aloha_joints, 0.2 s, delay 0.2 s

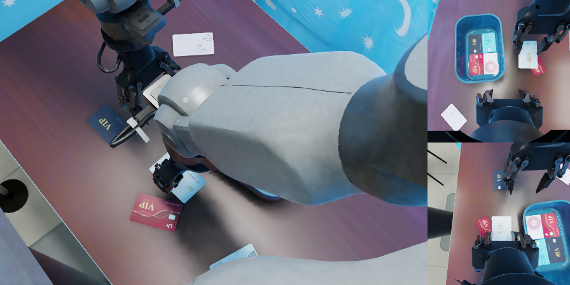R joints 47 77 -114 114 89 -29 -4, 289 -4 104, -7 17 -98, 99 9 -6, 53. L joints 130 63 -55 -112 -80 20 6, 341 112 105, 1 -26 -97, -99 -14 3, 71. Camera 174 -230 846, 24 29 -93, 76 -65 0
[2.268, 1.103, -0.959, -1.950, -1.403, 0.352, 0.096, 0.80, 0.823, 1.336, -1.989, 1.994, 1.558, -0.498, -0.064, 0.59]

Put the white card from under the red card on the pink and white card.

[2.335, 0.907, -0.722, -2.032, -1.089, 0.166, -0.030, 0.95, 0.833, 1.415, -2.002, 1.719, 1.407, -0.436, -0.406, 0.47]
